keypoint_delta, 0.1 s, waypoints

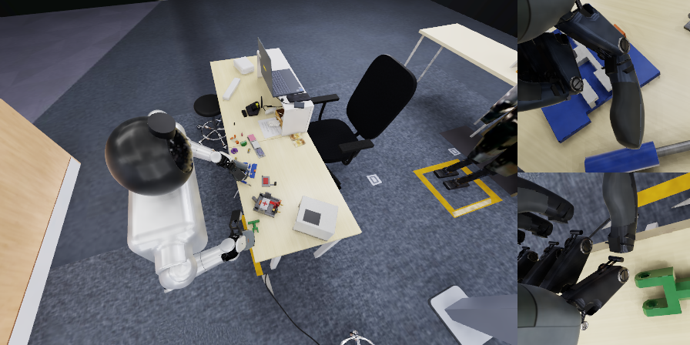R -112 1027 317, -62 74 26, 77 50 41, 31, tips 22 90 50, 6 147 132, -22 87 78, -43 102 82, -63 120 75. L -100 1026 636, 2 88 -48, -89 -21 -41, 29, tips 20 -59 62, 15 -136 137, -18 -101 59, -38 -117 63, -56 -130 67. Camera 1081, 0 83 56, 100 0 0

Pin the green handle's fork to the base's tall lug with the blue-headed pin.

R500500500495497497506504503t500501499i500499500 L492504502501498495510502505t500499501i500500500
